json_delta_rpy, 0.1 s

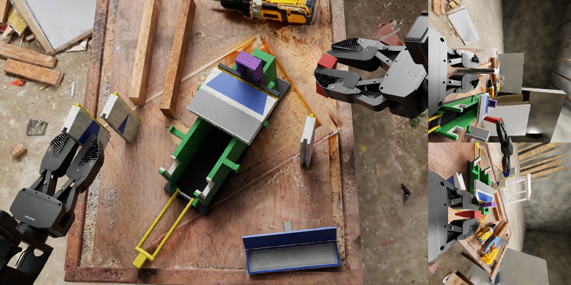R 469 -218 163, 70 57 -42, 63 -77 0, 22. L 497 196 139, 78 -61 -13, -62 -79 1, 15. Camera 141 -52 849, 36 5 -93, -29 -94 -17

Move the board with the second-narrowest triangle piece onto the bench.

{"right": {"grip": 0.07}, "left": {"position": {"x": 14.3, "y": 1.6, "z": -4.3}, "rotation": {"roll": 0.0, "pitch": 0.0, "yaw": 0.9}, "grip": 0.00}}
